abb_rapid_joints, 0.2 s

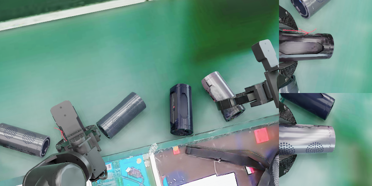R joints -33 -20 -2 -39 11 44 55, 474 -345 29, 28 45 -85, 21 -89 -41, 63. L joints -24 12 -46 -68 67 22 53, 491 103 32, 52 13 -85, 24 -97 0, 65. Camera 156 15 976, 40 -12 -91, -28 -96 0
T_ROB_R: MoveAbsJ [-32.5,-20.4,-2.3,-38.9,10.7,43.9,54.8], vmax, fine, tool0;
T_ROB_R: g_MoveTo 62.6;
T_ROB_L: MoveAbsJ [-23.9,12.4,-46.1,-67.8,67.2,21.9,53.1], vmax, fine, tool0;
T_ROB_L: g_MoveTo 64.8;

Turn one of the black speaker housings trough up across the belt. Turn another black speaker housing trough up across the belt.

T_ROB_R: MoveAbsJ [-33.5,-20.3,-2.0,-36.7,10.8,43.1,54.5], vmax, fine, tool0;
T_ROB_R: g_MoveTo 80.7;
T_ROB_L: MoveAbsJ [-25.3,13.8,-49.7,-67.6,70.8,20.0,53.8], vmax, fine, tool0;
T_ROB_L: g_MoveTo 81.3;
